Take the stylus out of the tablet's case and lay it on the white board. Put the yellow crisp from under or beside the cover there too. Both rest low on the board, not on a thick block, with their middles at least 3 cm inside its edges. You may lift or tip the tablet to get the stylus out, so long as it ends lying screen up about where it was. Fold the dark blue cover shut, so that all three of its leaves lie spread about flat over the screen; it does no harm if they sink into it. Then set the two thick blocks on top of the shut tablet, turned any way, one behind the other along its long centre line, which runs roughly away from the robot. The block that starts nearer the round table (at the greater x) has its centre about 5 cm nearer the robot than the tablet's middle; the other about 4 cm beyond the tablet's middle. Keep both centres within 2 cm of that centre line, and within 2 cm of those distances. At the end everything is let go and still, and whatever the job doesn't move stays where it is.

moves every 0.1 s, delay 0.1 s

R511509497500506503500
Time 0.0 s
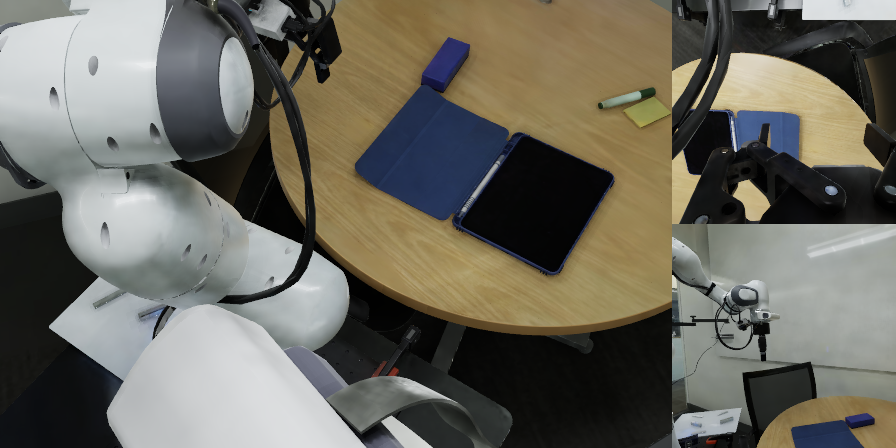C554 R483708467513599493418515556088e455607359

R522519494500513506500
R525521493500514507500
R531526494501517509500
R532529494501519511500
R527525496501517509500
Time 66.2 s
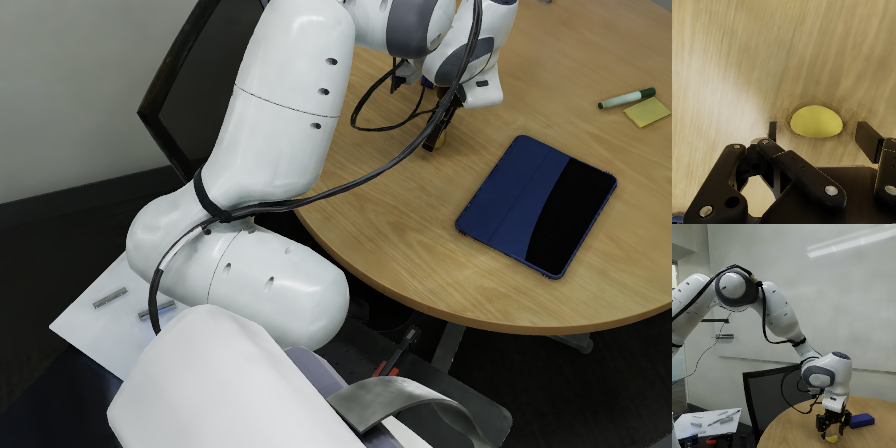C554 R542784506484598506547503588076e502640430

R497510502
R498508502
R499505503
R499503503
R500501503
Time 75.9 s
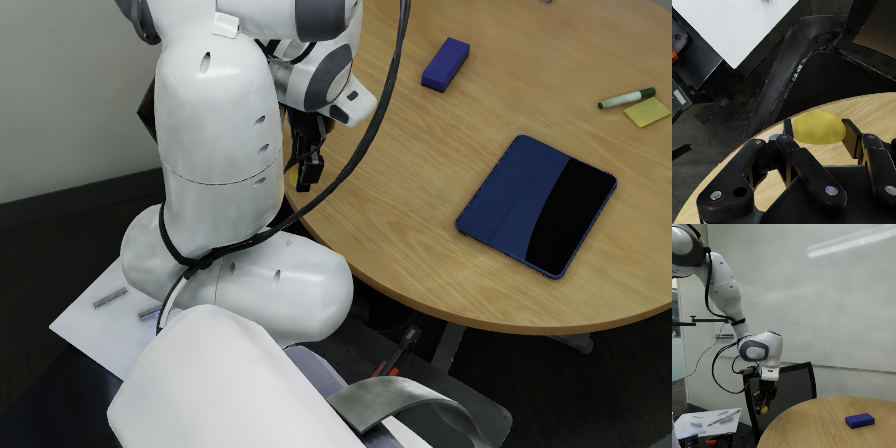C554 R479762462483598488478508597050e475609396

R469494475498485502490
R468494474498484502490
R463495470498482502490
R470496476499485502490
R468496475499485502490
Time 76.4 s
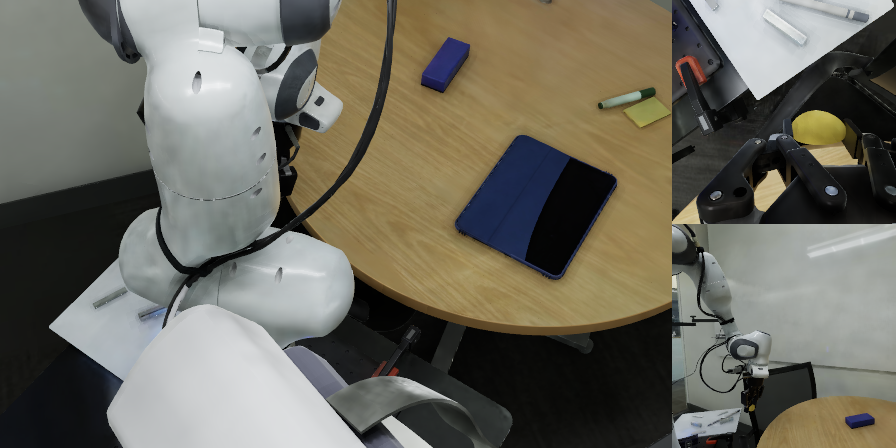C554 R467762453485597482461511591050e470607391

R466496475499484503490
R460496472498483503490
R467496478498487503490
R466497477498486503490
R464498476498485504490
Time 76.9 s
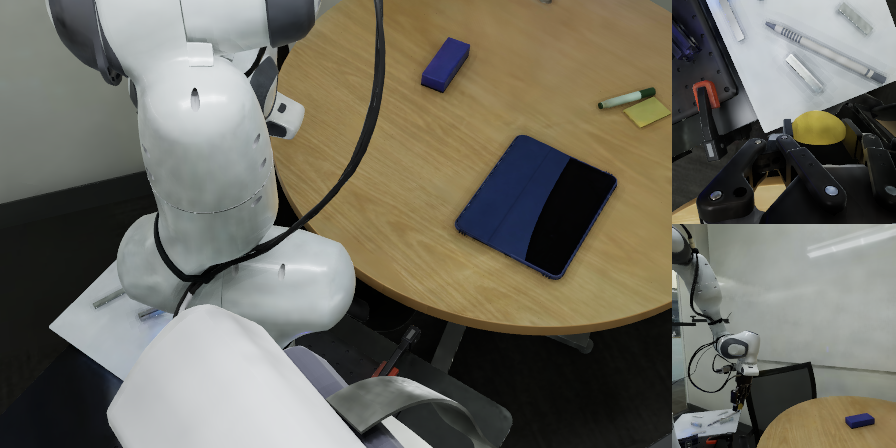C554 R455761446489597478446512583050e466606386

R459499473498483504490
R466498478498487504490
R465498478498486503490
R464498477498485503490
R459499474498484503490
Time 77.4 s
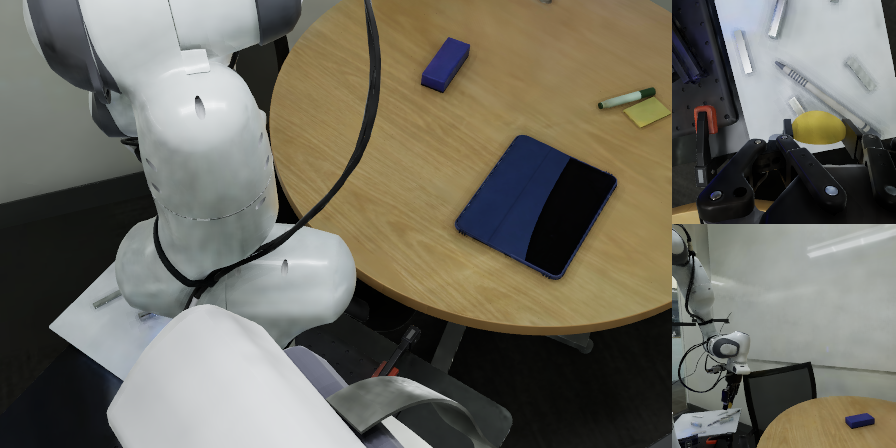C554 R444762439491597475433513573050e463606384

R467499478498487503490
R467503477498488503490
R467507477497488503490
R468509478497488504490
R471516480498491504490
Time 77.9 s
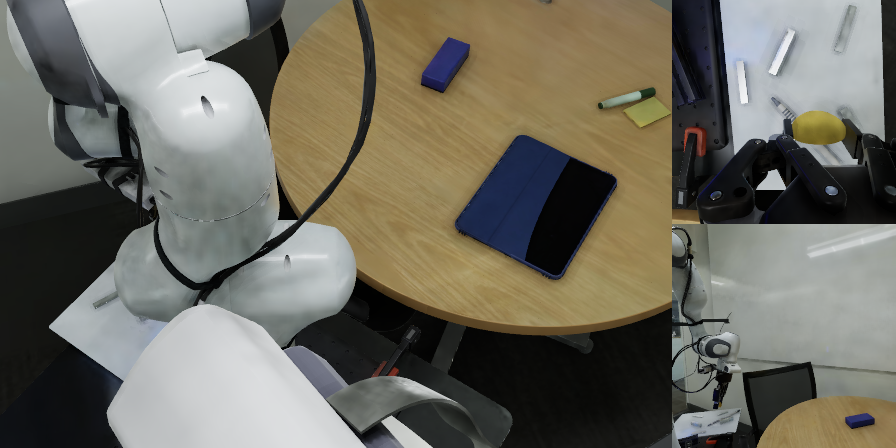C554 R431763430496596472421514560050e460606383

R476521485498495504490
R481524488498497503490
R486521491498499503490
R488520494498500503490
R490518496
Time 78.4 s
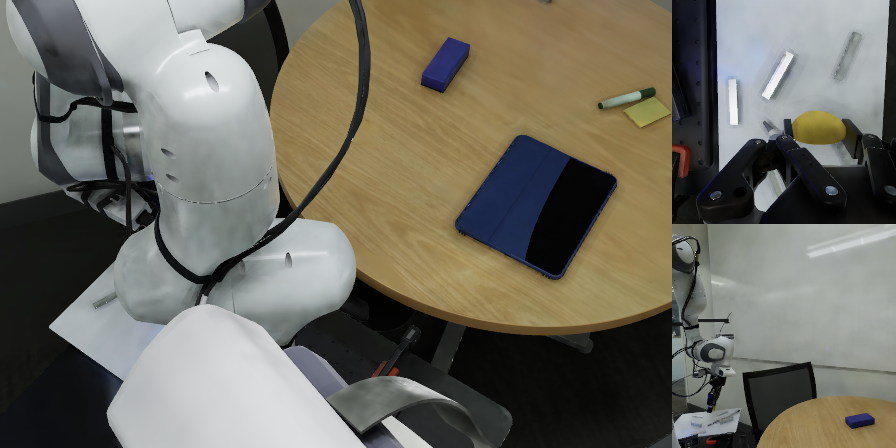C554 R427768426496596472418513556050e459607388

R490516497
R491514498
R491513498
R492513499
R492514500
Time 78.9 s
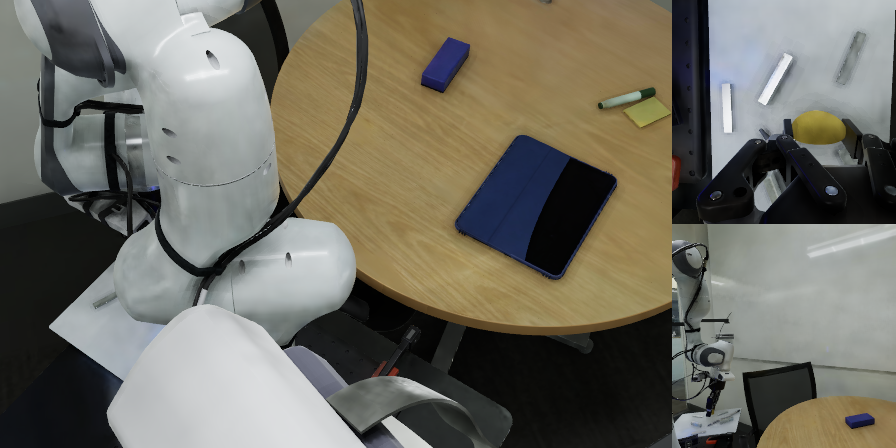C554 R426772425495596471418513556050e458609394

R492513501
R493511501
R493508502
R493506503
R493504503
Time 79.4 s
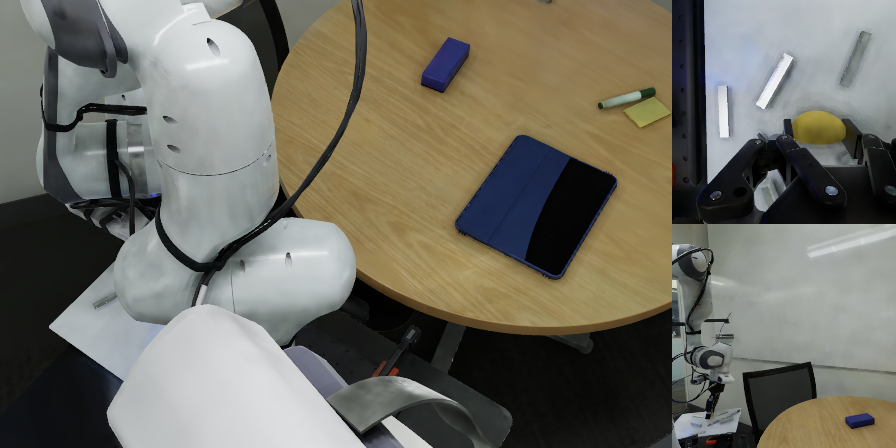C554 R426775424495596471418512556050e458610397

R493504504
R494504503
R494504503
R494504503
R494504503
R494504503
R494504503
R496503502
R498502501
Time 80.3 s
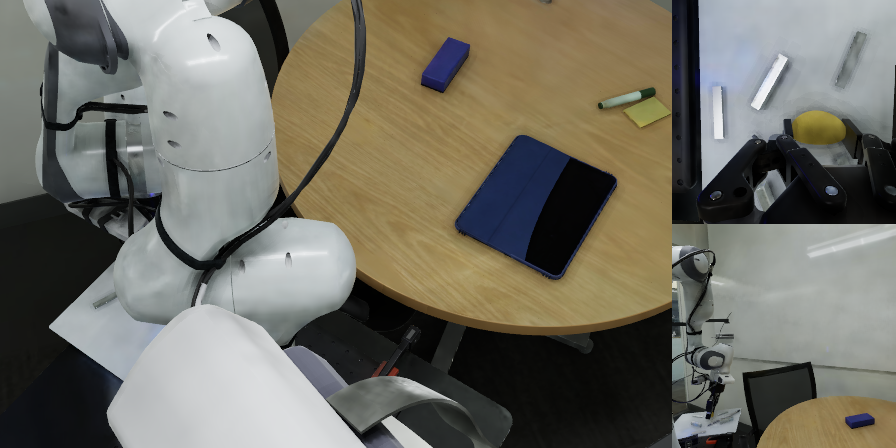C554 R424775425494595471418512556050e458611399

hold
hold
hold
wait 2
R501499501500500500518
R501499501500500500518
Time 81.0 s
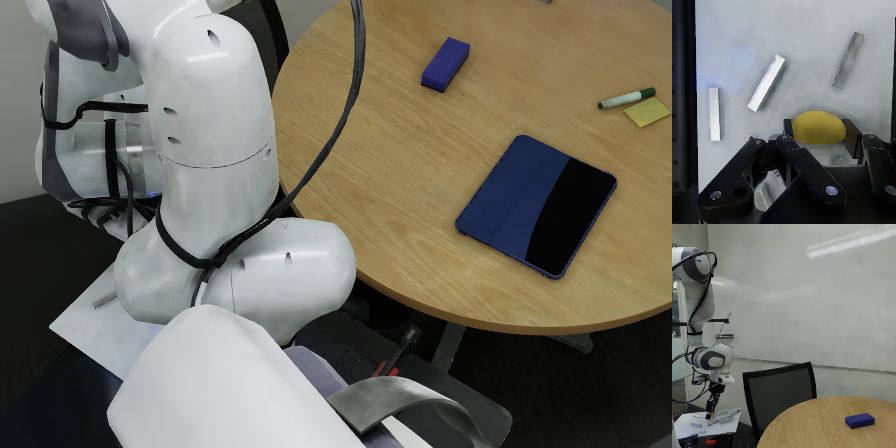C554 R424776425494595471418512556050e458611400

R501499501500500500518
R501500501500500500512
R501500500
hold
hold
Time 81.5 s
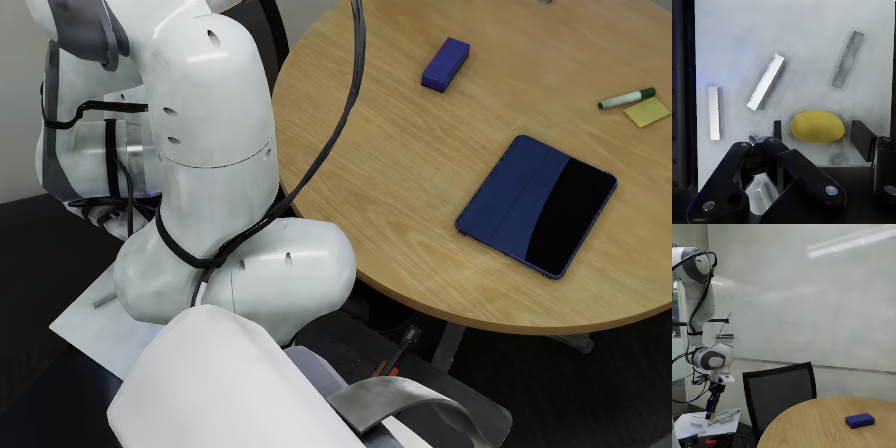C554 R424776425494595471418512556068e458610398

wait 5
R501485500
R501469501
R513458508500494502491
R524450516500489504491
R534461522501485506481
R539474524500484507488
R538487521499484508490
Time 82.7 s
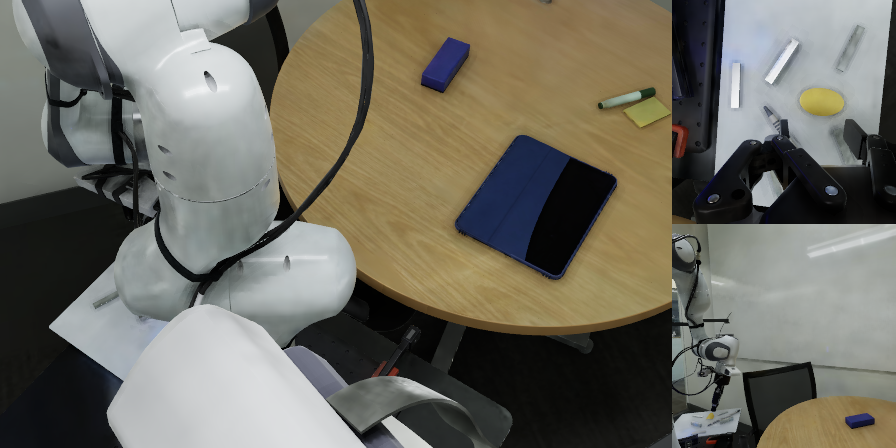C554 R432764432494595470412509547048e461607388

R526494513498487506500
R520499511498489505492
R514502509498489505492
R512504509498490505492
R511504509498491505500
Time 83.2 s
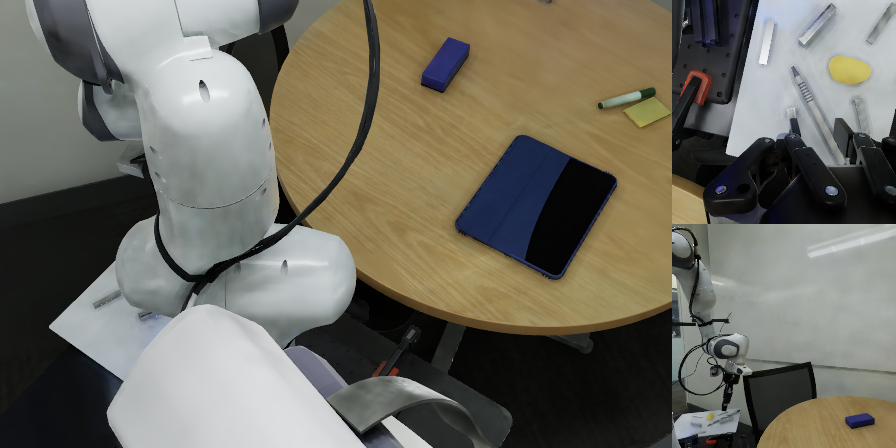C554 R442764437493595470407504535038e463607388

R509503508498492504500
R507503507498493503495
R506502506498494503495
R505502505498494503500
R505502505498495503500
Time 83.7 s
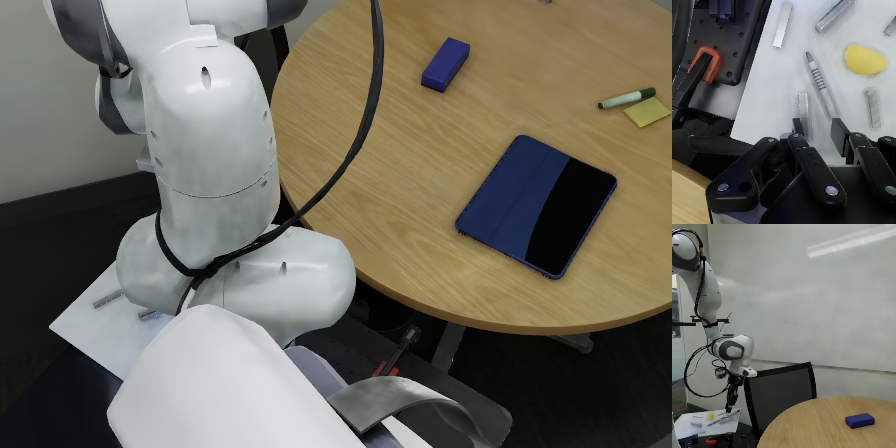C554 R446765440493595469404502529033e465608392

R505502505498495503500
R503501504498496503500
R501500503499496502500
R499499501499497502500
R498498500499497502500
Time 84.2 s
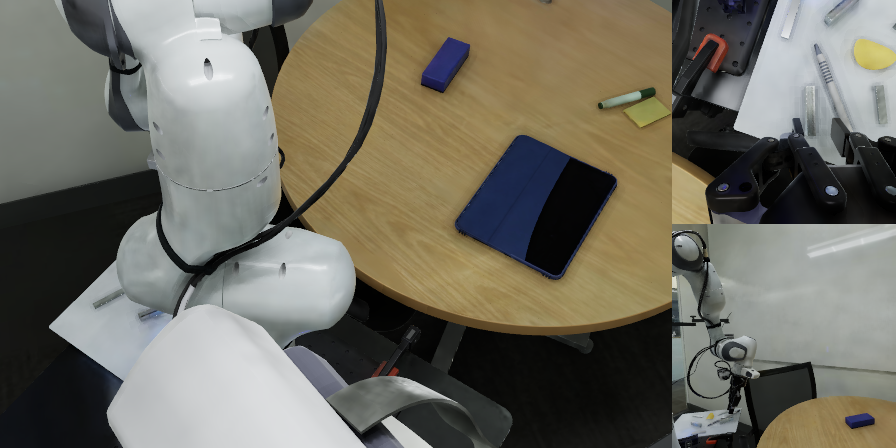C554 R448766441492594468404501527033e466608395

R498498500
R498498500
R498498500
R498498500
R498498500
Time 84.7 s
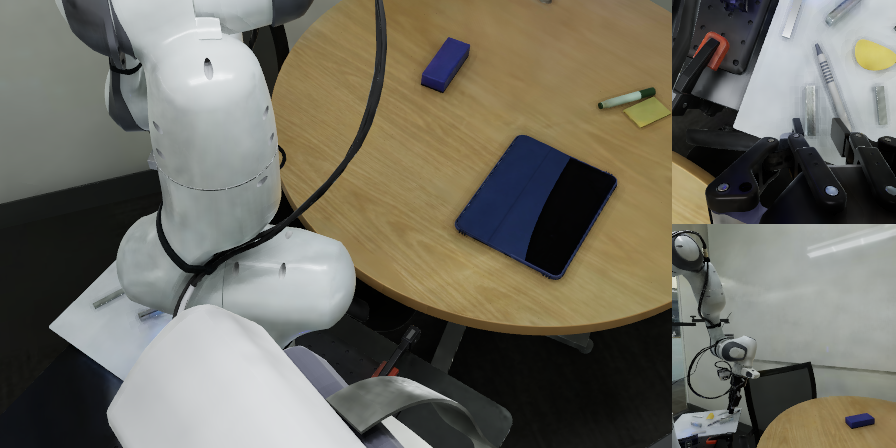C554 R448766441492594468403500525033e466608395

R498498500
R498499500
hold
hold
hold
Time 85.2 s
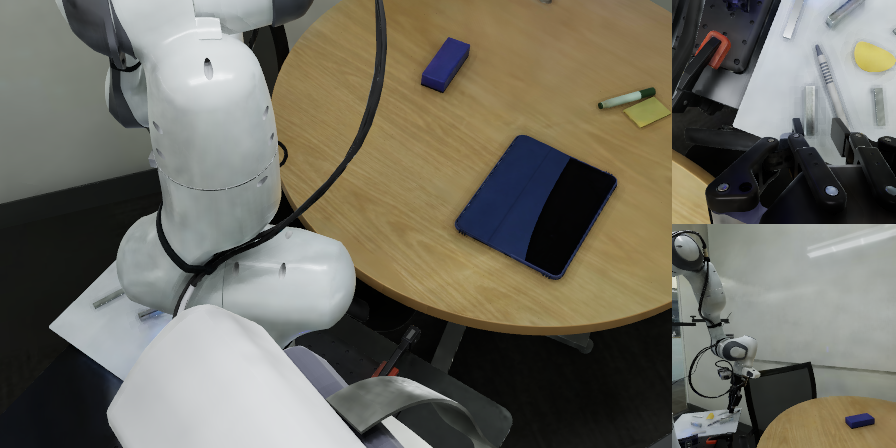C554 R448766441492594467403500524033e466609396

R498511496
R498521493
R498526492
R498528492
R499526493
R499523493
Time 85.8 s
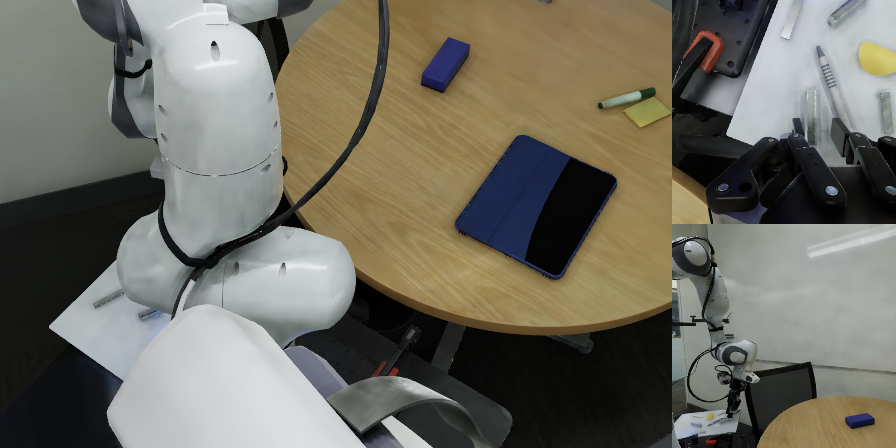C554 R447772439490593465403499525033e467611401

R500516495502500499492
R501510497502500498492
R502505498502500498494
R502502500502500498500
R502502500503499498500
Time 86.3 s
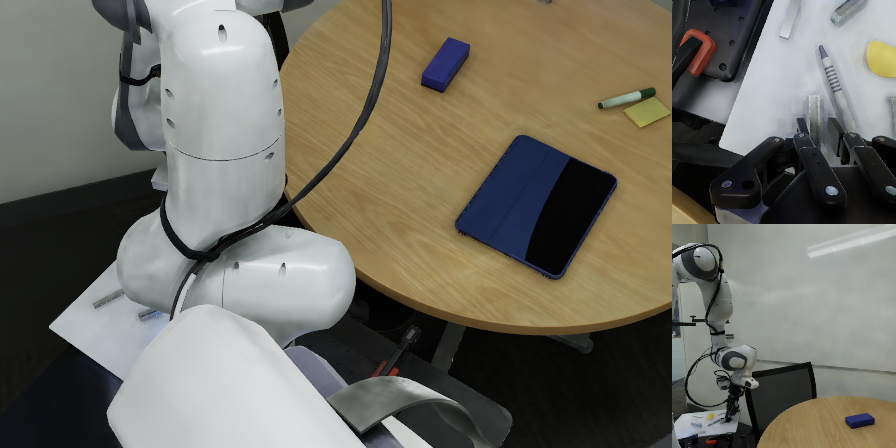C554 R446776437489593465403499526025e468613406

R502502500503499498500
R502502500503499498500
R502502500503499498500
R502502500502499498500
R502501498
R501501498502500498495
R501501498502500498495
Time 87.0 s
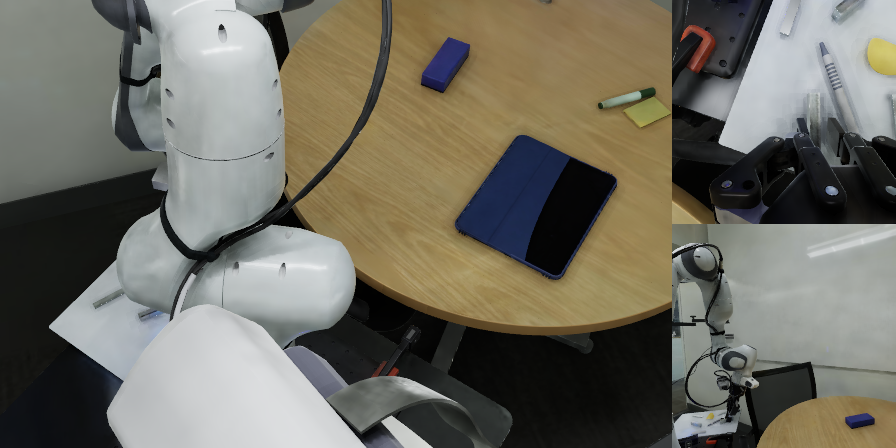C554 R446776438490593465403499525024e468613406

R501501498
R501501497
R501501497
R501501497
R501501497
R501501497
R501501497
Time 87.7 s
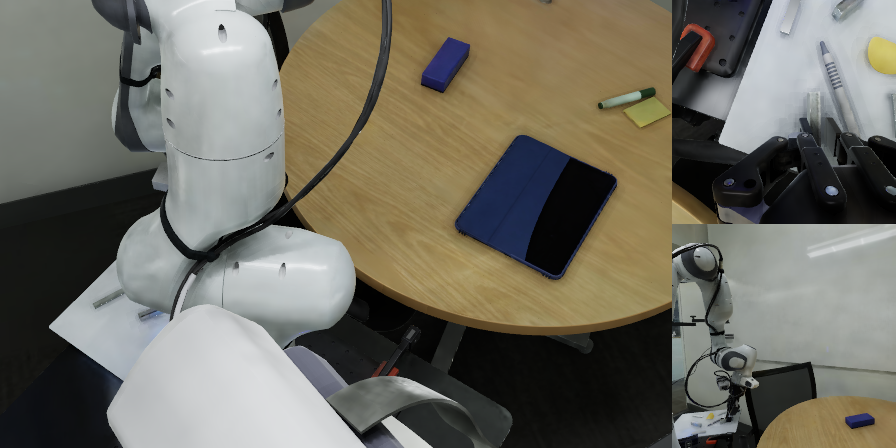C554 R446776438490594466403499525020e468613406

R501500498
R501499499500500499480
R501499500500501499480
R501499500500501499483
R501499500500501499490
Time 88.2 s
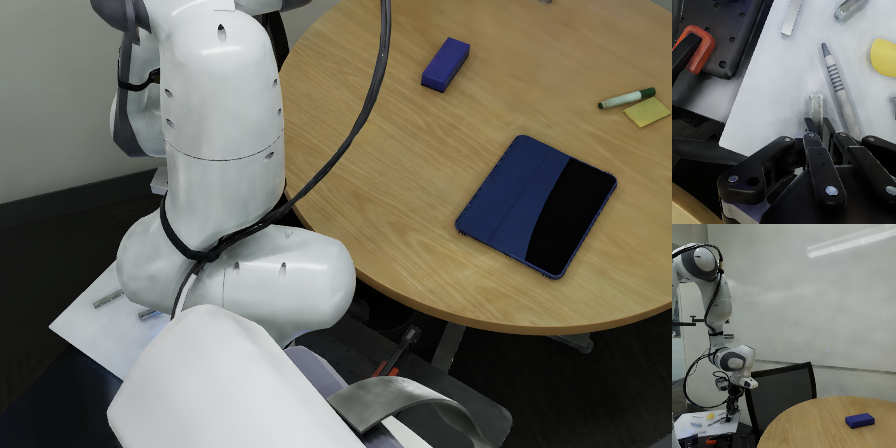C554 R446777437491594467403499525011e468613406

R501499500500500499490
R501499500500500499490
hold
hold
hold
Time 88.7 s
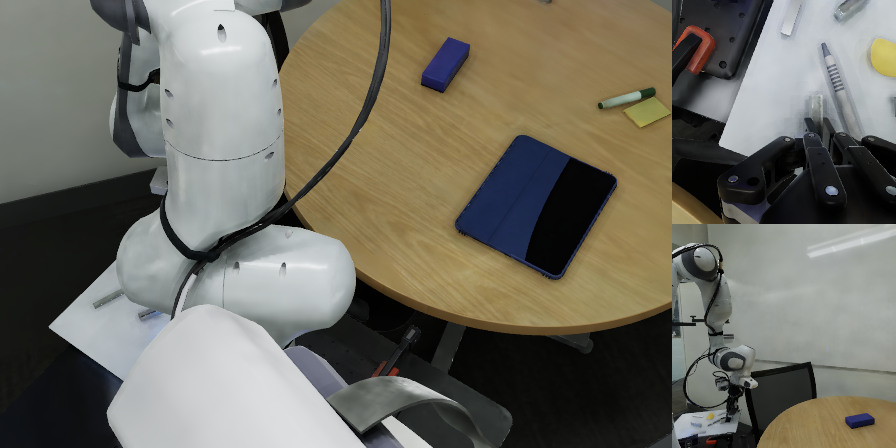C554 R446777437491594467403500524011e468612405

hold
R502484501
R503470501
R512459505
R519451509
R524458511
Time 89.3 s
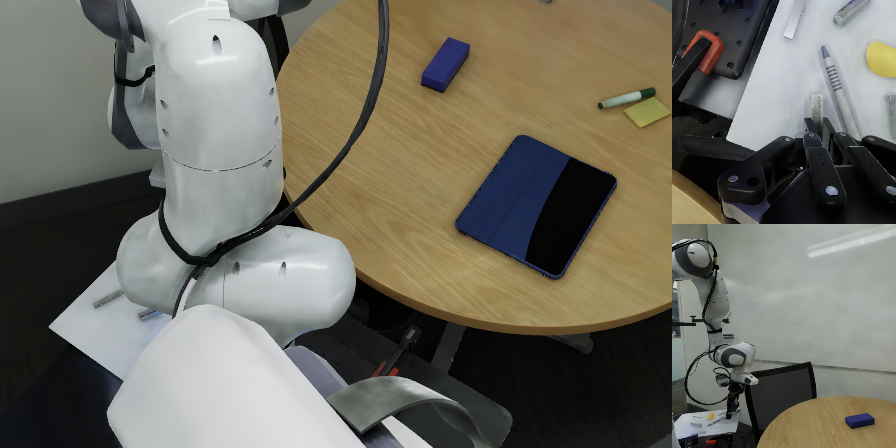C554 R448770439493594467403501524011e467610400

R525468511
R522479509
R518487506
R514491505498499502490
R512492505498499502490
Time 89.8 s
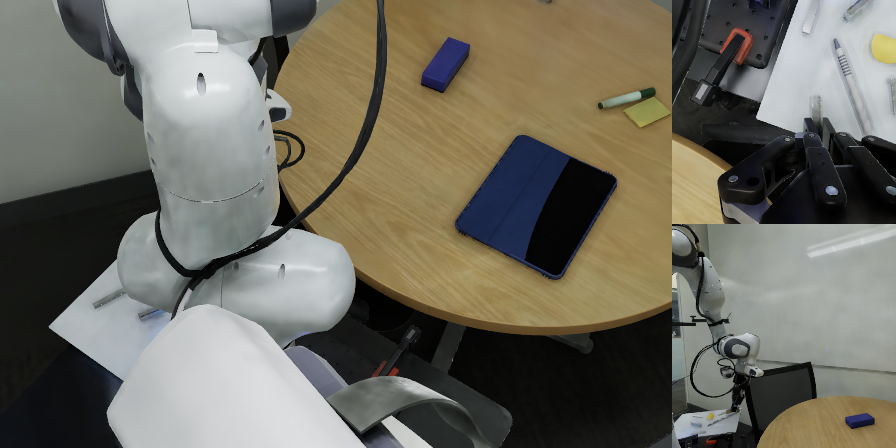C554 R456763442493595468404502526011e467607391

R510492507498498502490
R510491507499498502490
R510491508499498502490
R510492507499498503490
R508492506498498502490
